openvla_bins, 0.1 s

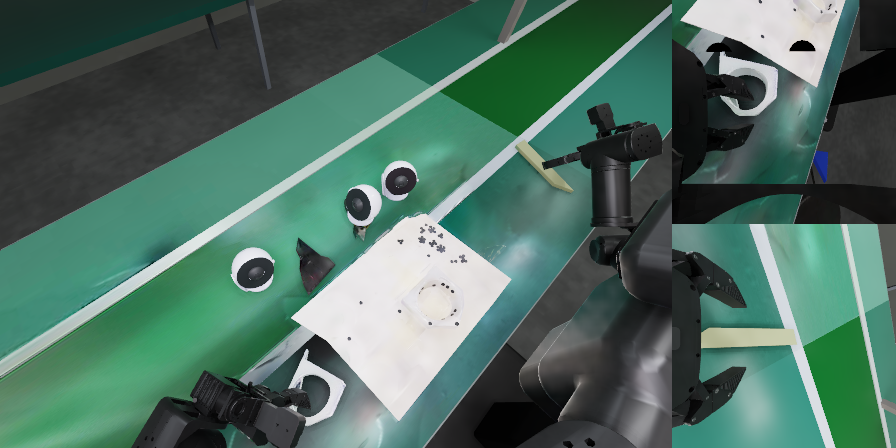R 754 -212 1025, -17 5 98, 94 -29 18, 108. L -82 429 648, 41 55 73, -39 83 -40, 49. Camera 807, 0 -52 -85

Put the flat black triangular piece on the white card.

128 128 128 128 128 128 255 128 126 124 128 128 128 118
